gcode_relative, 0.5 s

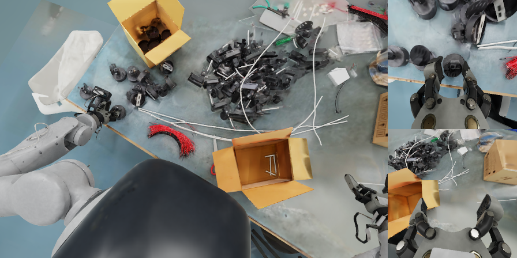R 460 -451 329, 75 30 -59, 39 -92 2, 121. L 238 457 59, 61 8 -79, 13 -99 0, 43. Camera 194 7 1017, 16 10 -98, 53 -85 0

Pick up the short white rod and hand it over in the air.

T2 G91 G1 X-11.4 Y-3.1 Z17.2 A0.0 B0.1 C-0.4 S43.9
